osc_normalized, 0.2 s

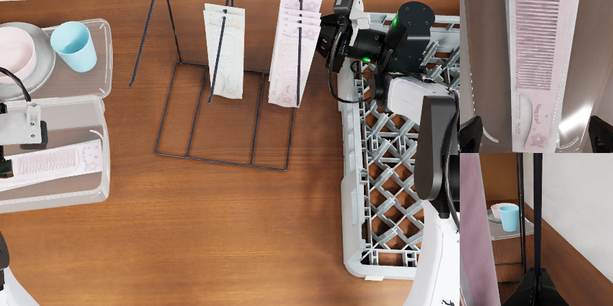R 543 -125 172, 35 93 0, 93 -35 3, 4. L 364 398 92, 2 -2 -100, -98 -18 -2, 76. Camera 32 25 892, 36 -2 -93, -5 -100 0

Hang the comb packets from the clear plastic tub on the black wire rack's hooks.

[0.000, 0.000, 0.000, 0.000, 0.000, 0.000, 1.00, -0.001, -0.004, -0.073, -0.004, 0.001, -0.001, -0.60]
